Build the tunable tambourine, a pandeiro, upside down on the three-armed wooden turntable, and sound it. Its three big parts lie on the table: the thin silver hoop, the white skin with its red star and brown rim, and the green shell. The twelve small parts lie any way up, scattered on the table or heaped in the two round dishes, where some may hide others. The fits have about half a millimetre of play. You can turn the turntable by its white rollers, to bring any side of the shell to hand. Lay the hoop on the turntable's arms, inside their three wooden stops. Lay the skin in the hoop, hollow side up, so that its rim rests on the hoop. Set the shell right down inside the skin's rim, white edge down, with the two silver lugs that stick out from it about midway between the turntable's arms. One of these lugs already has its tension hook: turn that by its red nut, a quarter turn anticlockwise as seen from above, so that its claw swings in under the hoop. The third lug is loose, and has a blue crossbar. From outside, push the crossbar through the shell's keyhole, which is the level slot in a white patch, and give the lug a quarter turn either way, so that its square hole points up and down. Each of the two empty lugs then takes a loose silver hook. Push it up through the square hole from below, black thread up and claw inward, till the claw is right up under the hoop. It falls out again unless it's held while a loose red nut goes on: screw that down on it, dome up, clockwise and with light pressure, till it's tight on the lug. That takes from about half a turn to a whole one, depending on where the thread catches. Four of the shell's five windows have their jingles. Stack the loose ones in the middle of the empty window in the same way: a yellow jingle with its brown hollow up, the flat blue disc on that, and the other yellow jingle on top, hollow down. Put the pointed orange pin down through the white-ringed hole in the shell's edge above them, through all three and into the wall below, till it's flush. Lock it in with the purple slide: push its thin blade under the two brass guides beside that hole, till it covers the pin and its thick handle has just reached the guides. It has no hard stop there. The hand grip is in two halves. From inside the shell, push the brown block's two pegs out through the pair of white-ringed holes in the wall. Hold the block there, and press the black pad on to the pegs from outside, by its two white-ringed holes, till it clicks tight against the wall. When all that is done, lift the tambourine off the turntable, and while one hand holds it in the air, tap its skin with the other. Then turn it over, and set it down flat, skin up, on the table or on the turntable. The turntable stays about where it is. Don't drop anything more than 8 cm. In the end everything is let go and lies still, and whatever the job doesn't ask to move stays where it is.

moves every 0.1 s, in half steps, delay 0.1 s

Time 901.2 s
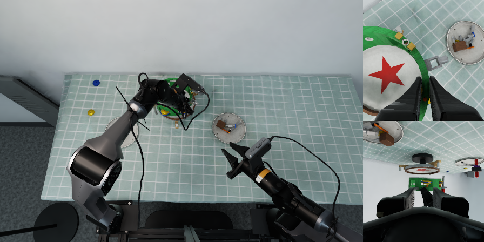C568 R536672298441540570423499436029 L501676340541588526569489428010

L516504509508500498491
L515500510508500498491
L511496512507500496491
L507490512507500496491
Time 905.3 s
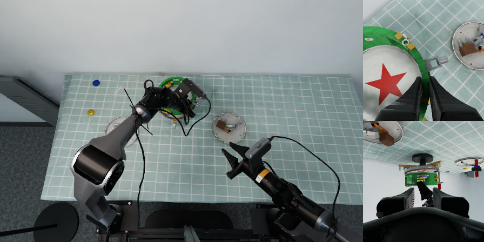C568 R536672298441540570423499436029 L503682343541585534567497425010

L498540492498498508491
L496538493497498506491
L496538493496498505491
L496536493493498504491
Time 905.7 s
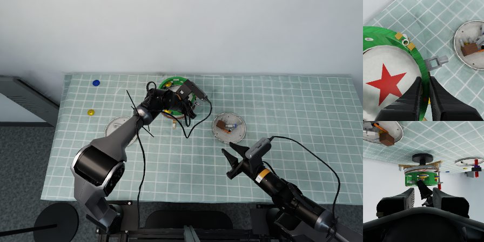C568 R536672298441540570423499436029 L503682343540585536567500425010

L496536493493498504491
L496536493493498504491
L496536493493498504491
L496534493493498504491
L496534493493498504491
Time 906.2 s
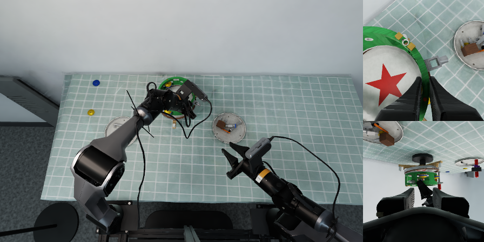C568 R536672298441540570423499436029 L503683343540585536567500425010

L494526494492498502491
L493518495489498501491
L493510495488498500491
L493504495486498496491
L494498494485498494491
L494492494485498494491
L496486493485498494491
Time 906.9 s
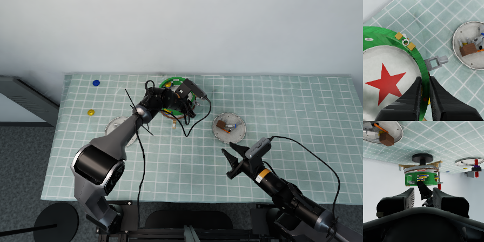C568 R536672298441540570423499436029 L503682343541585533567497425010

L495484496488500495491
L495482496493500495491
L494484497495498496491
L494490494
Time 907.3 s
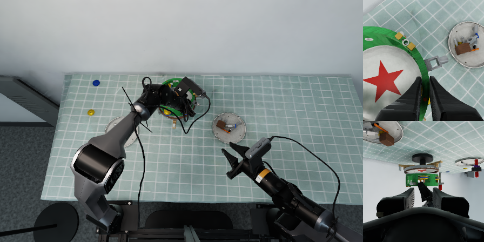C568 R536672298441540570423499436029 L503681342543586528567491426010

L495492491
L496494489
L497494490
L497494495
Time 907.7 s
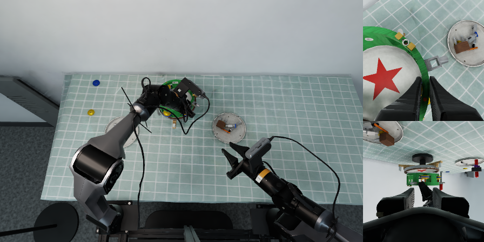C568 R536672298441540570423499436029 L502681341543586527567490426010

L497494499
L497496502
L497496504
L499496503
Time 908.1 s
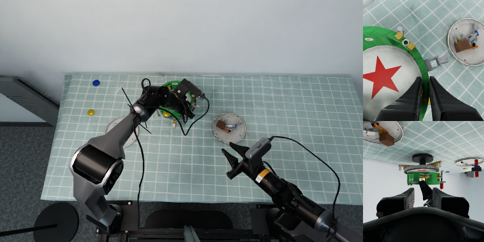C568 R536672298441540570423499436029 L502682341543586527567490427010

L499498503
hold
hold
hold
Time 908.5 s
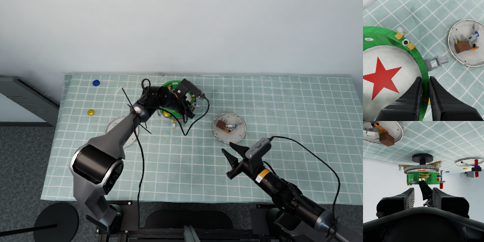C568 R536672298441540570423499436029 L502682341543586528567490427010

hold
hold
hold
hold
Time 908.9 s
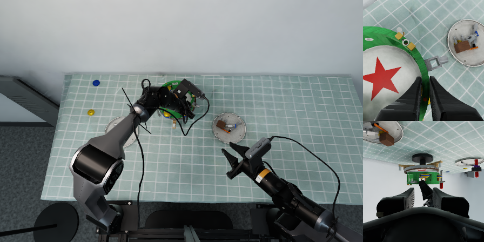C568 R536672298441540570423499436029 L503682341543586528567490427010

R494512526500500496470
R489524554497502490470
R483526576498502488484
R486512561501502493500
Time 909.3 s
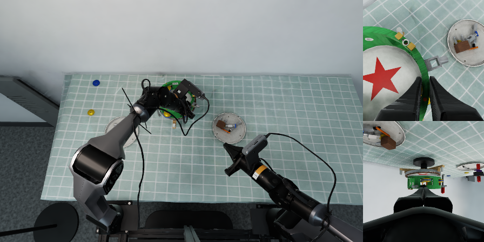C568 R535676302443545569423501436000 L503682341543586528567490427010

R487512562502500495500
R489516570503500496500
R486522583500500496500
R488512561
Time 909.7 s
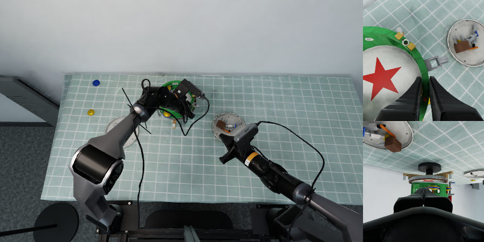C568 R533680312446549569423504437000 L503682341543586528567490427010

R488514561503496501500
R488518569501494502500
R486524581499494503500
R487514560
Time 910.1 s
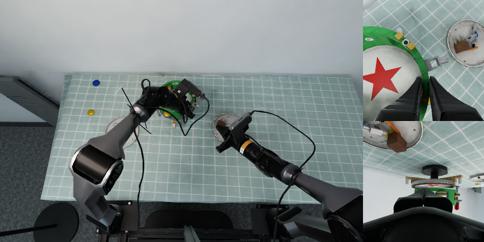C568 R531685323446551567424504435000 L503682341543586528567490427010

R487514560503494505500
R487518567503490505500
R486522581502488508500
R489514559501492506500
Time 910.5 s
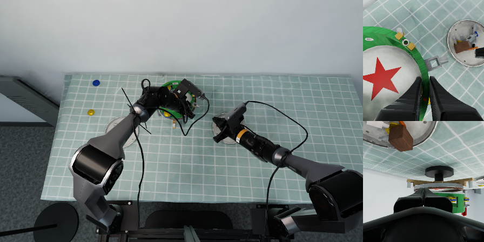C568 R529690333443551564426503432000 L503682341543586528567490427010

R485514556502488508500
R481516565505482509500
R477520579506478510500
R483512555505484509500
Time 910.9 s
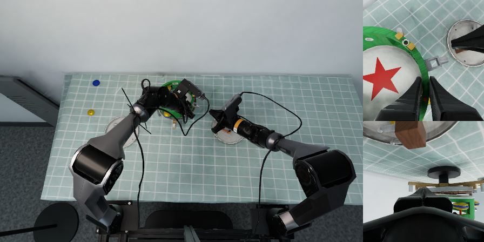C568 R526694344436549560432500427000 L503682341543586528567490427010

R481508547505480509500
R477506545505478509500
R475504546506474510500
R480502534504480507500
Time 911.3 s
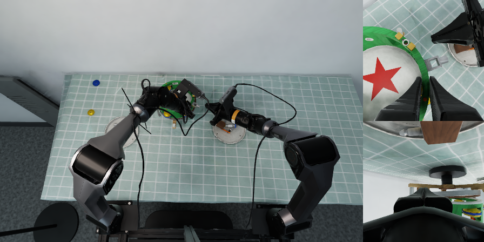C568 R523697352428545553440499420000 L503682341543586528567490427010

R481498524506482506500
R481496520505484504500
R483494519505486504500
R486494517505488504500
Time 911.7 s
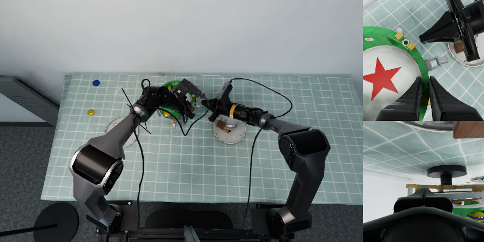C568 R519698356422542546449499414000 L503682341543586528567490427010

R487492514502492503500
R486492512
R485492510
R487492510
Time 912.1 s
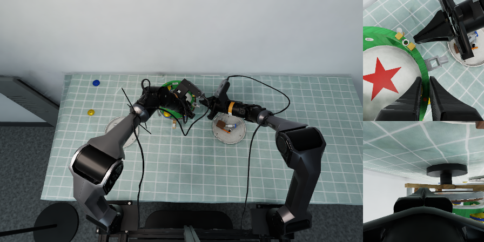C568 R517698358419541543453499412000 L503682341543586528567490427010

R490494508
R494496506
R497498504
hold
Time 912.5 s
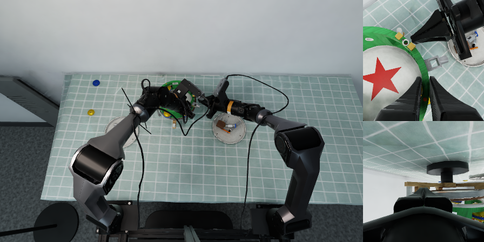C568 R516698359419541542453499412000 L503682341543586528567490427010

R499498503
R499498503
R499498503
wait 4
R497500502
R494500501
R491500500
R489500501
R491500500
R492498502
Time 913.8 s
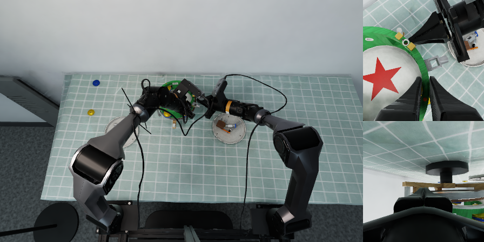C568 R514698358419541542454499411000 L503682341543586528567490427010

R494498501
R496498500
R496498500
R495498498
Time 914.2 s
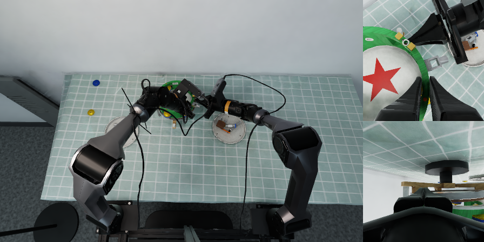C568 R513698358419541542453499412000 L503682341543586528567490427010

R496498500
R496500500
hold
R496500500
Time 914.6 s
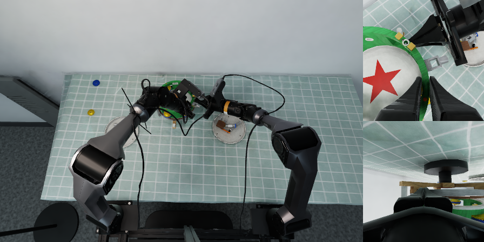C568 R512698358419541542453499412000 L503682341543586528567490427010

hold
hold
hold
R496498497
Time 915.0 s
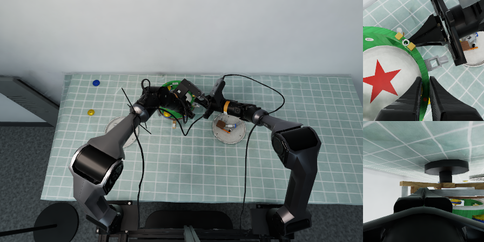C568 R512698358419541543453499412000 L503682341543586528567490427010

R496500497
R496500497
hold
R500500500
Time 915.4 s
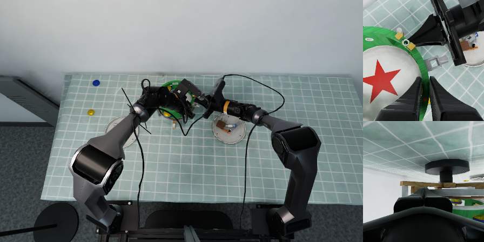C568 R512698359419541543453499412000 L503682341543586528567490427010

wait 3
L497502499500502500491
L496502500500504500491
L494502501500508500491
L496504500500508500491
L496506497500508500491
L497506499500508500491
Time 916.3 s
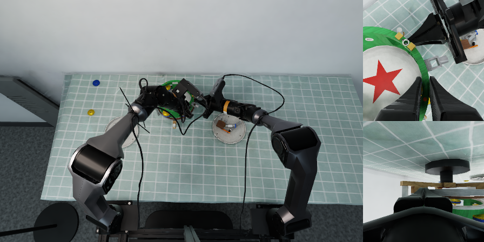C568 R512698359419541543452499412000 L502682341545585527565490425010

L496508497500508500491
L495508498500508500491
L496508497498508501491
L497508499498508501491
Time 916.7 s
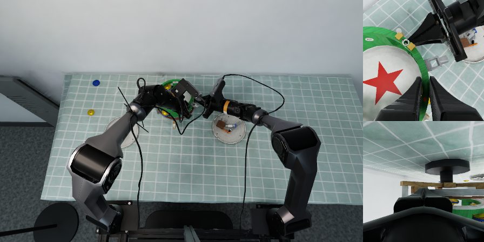C568 R512698359419541543453499412000 L501682341546585526562491422010

L497508499498506501491
L499508503
L498508505
L498508505
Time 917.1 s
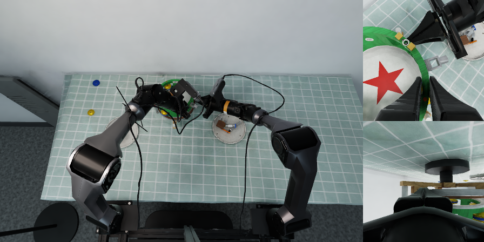C568 R512698359419541543453499412000 L500682341546585525560491420010

L498508505
L498508505
L498510505
L501512506
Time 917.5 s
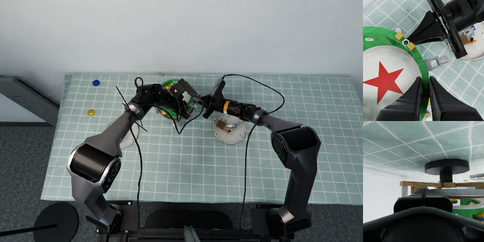C568 R512698359419541543453499412000 L500682341547585525560491420010

L500514504499502503491
L502514503502502503491
L501516502
L501518502503500505491
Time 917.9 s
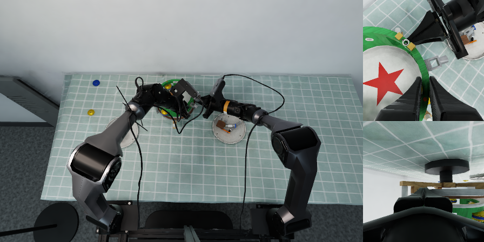C568 R512698359419541543453499412000 L500683341547585525559491420010

L499520503504500507491
L499520503504500507491
L498520501504500507491
L499520503506498506491
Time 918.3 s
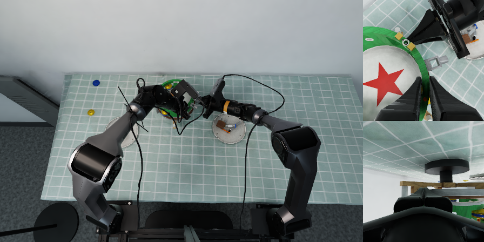C568 R512698359419541543453499412000 L500684341546585526559493420010

L498520501506498506491
L498518501506498506491
L499516503506498506491
L499514503506498506491
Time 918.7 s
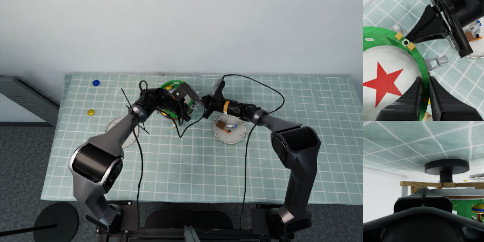C568 R512698359419541543453499412000 L501686341544585528559496419010

L498512501503498505491
L497510502
L497508502
L497508504
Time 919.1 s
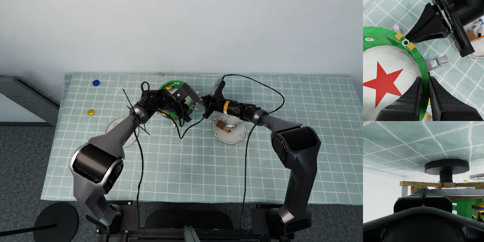C568 R512698359419541543453499412000 L501686341543586529559497419010

L497508502
L497506502
L497506502
L498504501
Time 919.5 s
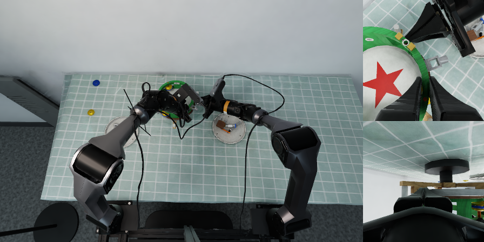C568 R512698359419541543453499412000 L501687341542586529559498419010

hold
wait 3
R506500499 L500502500500500500514
R512500500 L500502500500500500513
R513500499 L500502500500500500510
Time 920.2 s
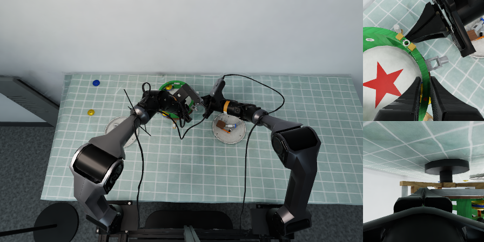C568 R512698359419541543453499412000 L501687341542586530559499420016

R515500498 L500504496
R522502499 L501504493
R521502500 L501504493
R515502498 L501504493
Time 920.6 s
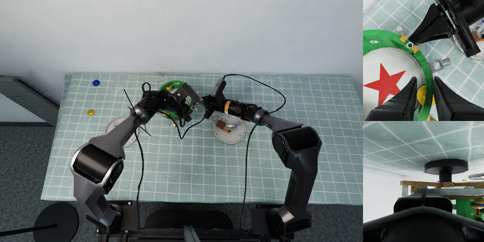C568 R513697358419540542454499411000 L501686342542585531560500420021

R511502499 L501504493
R508500498 L502504495
R509500500 L500504496
R509500500
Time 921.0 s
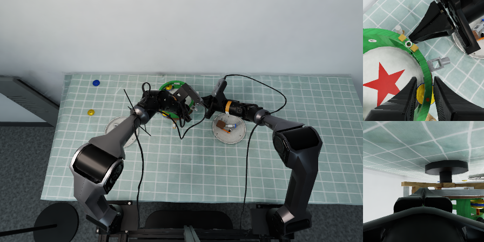C568 R514698358419540542454499411000 L501687341542586530559499420021

R507498501
R504498500
R503496501
R501496502
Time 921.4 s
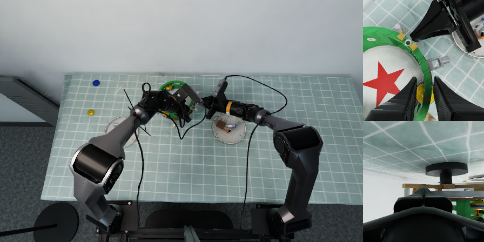C568 R515698358419541542453498412000 L501687341542586530559499420021

R501496502
hold
hold
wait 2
R518500492499508498500 L500476500500500500511
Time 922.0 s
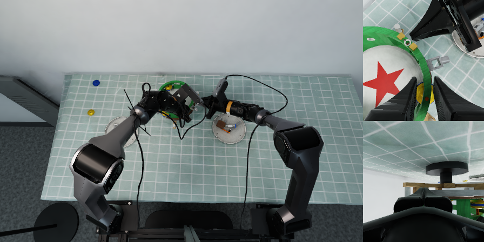C568 R515698358419541542453499412000 L501687341542586530560499420021

R537500484499512498500 L500450500500500500511
R544498476496522497530 L482430505503504498500
R543494474495530496530 L460416511509508495495
R534492474494530494521 L450420514510508494495
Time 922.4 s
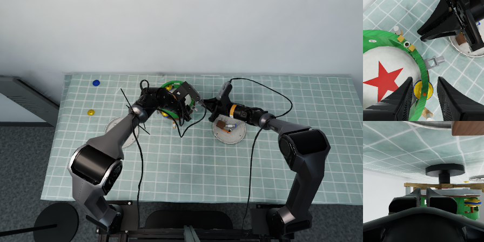C568 R520697354422542547448499415017 L499682340542586528559497419031

R532488462496530493500 L439436513510510492500
R526484447495528491500 L432448513508510493500
R523482439495526491500 L426456511508512493500
R521478436496524493500 L422468511508512493500
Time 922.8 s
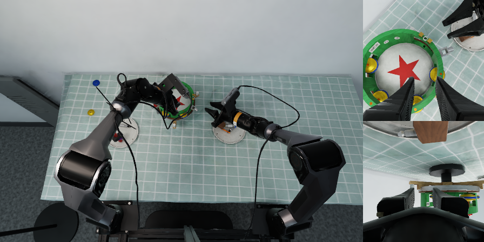C568 R526694347432546557435500424029 L489674343547584528555498417028

R521476431496520493500 L419478511510512492500
R519476430496518493500 L420486508508512493500
R517476427499516494500 L438508504508512493500
R516476422499514494500 L458526503506512494500
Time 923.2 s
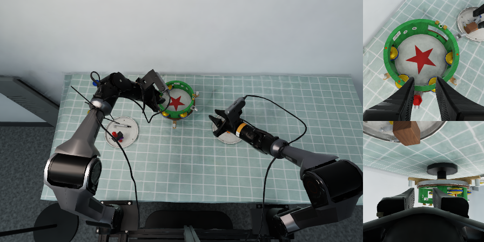C568 R529689336440548564428502431029 L475671346551581530551499414028

R515478428498512497500 L472536499506510494500
R514478426499510498500 L488526500503506496500
R515476423500508500500 L497514502
R514478426 L498504505
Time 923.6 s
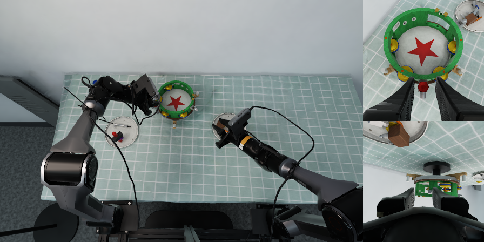C568 R531683324445548568424505435029 L471676344555579527545499411028

R514478426499504503500 L498500505
R513478424498502505500 L498500505
R512480427498502505500 L498502505
R509488450 L500500504
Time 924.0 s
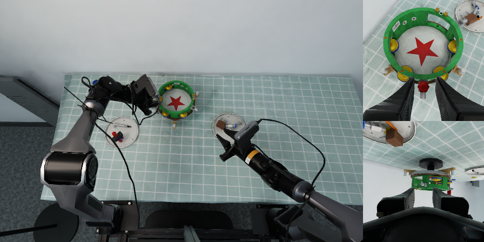C568 R533677311445545570423505436029 L471676345555579527545499411028

R507492459497502504500 L499500503
R507494464498500505500
R506496462498500505500
R505498468497500506500
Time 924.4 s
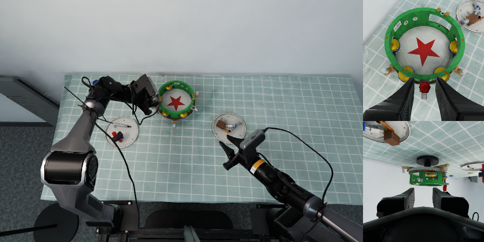C568 R535674304444543571423503437029 L470676345555579528546499411028

R503500473496500505500
R504500477
R502502478497498502500
R503502480
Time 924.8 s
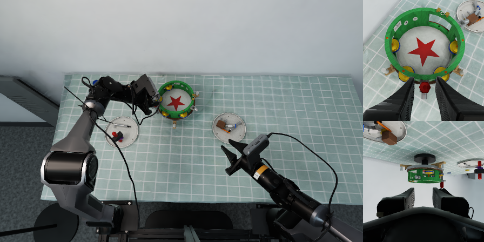C568 R536673300442541571423501436029 L470676345555579528546500411028

R503502480497500504500
R501504481
R500506488
R499506494
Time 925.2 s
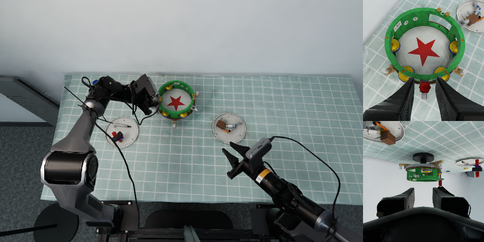C568 R536672298442539571423500436029 L470676345555579528546500411028

R498506497
R498506497
R498506497
R498506497
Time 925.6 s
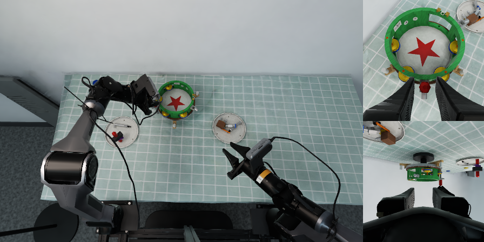C568 R536672298442539571423500436029 L470676345555579528546499411028

R498506497
R498504497
hold
hold
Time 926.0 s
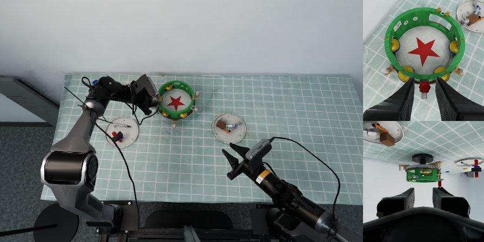C568 R536672297441540571423499436029 L470676345555579528546499411028

hold
hold
L500508500
L500516500
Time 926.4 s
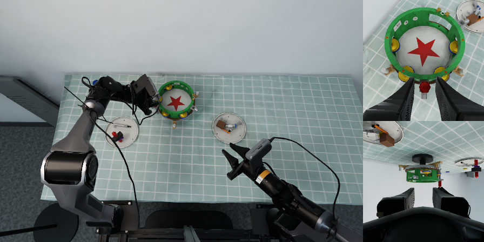C568 R536672297441540570423499436029 L470676345555579528546499411028

L501520502
L501516502
L501518502
L501518502
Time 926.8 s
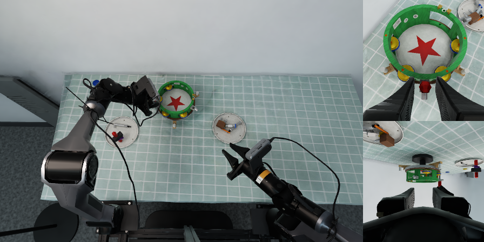C568 R536673297441540570423499436029 L470678345555578529546500411028

L501522502
L503522501
L502516499
L502510499
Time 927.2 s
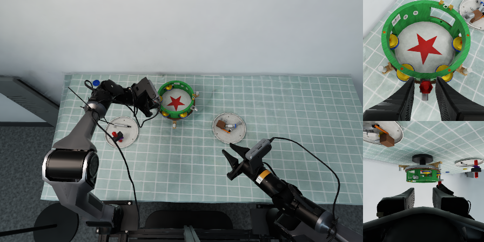C568 R536673297441540570423499436029 L470681345555578529547500411028

L502506499
L503506501
L503504501
L500504500
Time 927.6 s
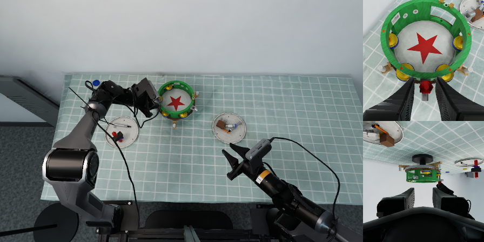C568 R536673297441540570423499436029 L470682345555578529546500411028

hold
L500500500502502499472
L502500499502502499472
L502500499500500500484
